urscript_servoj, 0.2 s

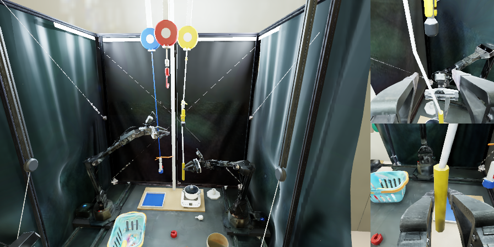R joints -57 -10 34 -83 -69 67, 176 -91 334, -22 97 -6, 97 22 -3, 18. L joints 16 -12 -22 11 34 -9, 151 28 625, 37 -93 -1, -93 -37 -2, 48. Camera -999 -168 1026, 96 6 -28, 6 -100 1
servoj([-0.9863, -0.1793, 0.5937, -1.4485, -1.2102, 1.1730]) # right
rq_move(180) # right
servoj([0.2729, -0.2111, -0.3889, 0.1844, 0.5879, -0.1534]) # left
rq_move(52) # left

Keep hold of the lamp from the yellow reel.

servoj([-0.9651, -0.0882, 0.6393, -1.4289, -1.2536, 1.0671]) # right
rq_move(255) # right
servoj([0.2719, -0.2105, -0.3896, 0.1853, 0.5879, -0.1538]) # left
rq_move(50) # left
